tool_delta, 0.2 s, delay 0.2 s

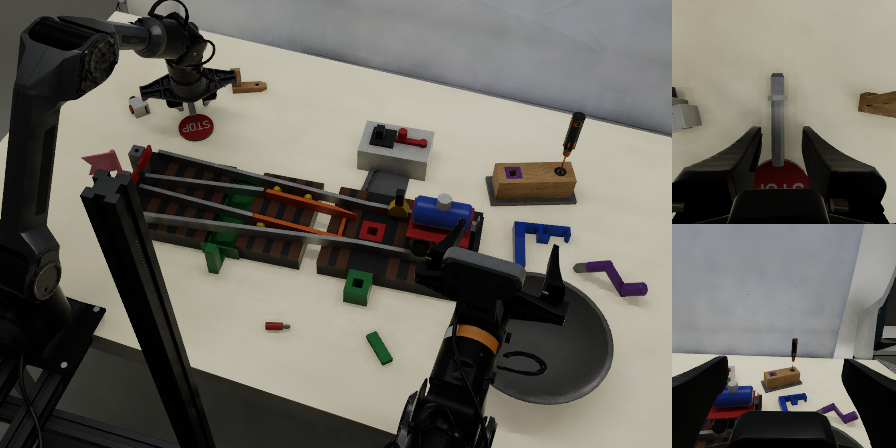R 190 689 524, 38 -2 93, 93 -3 -38, 99. L -260 935 1036, -11 90 42, 97 -1 26, 36. Camera 960, 0 78 63, 100 0 0

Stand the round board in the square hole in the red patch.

R500500500 L500498511501500500487
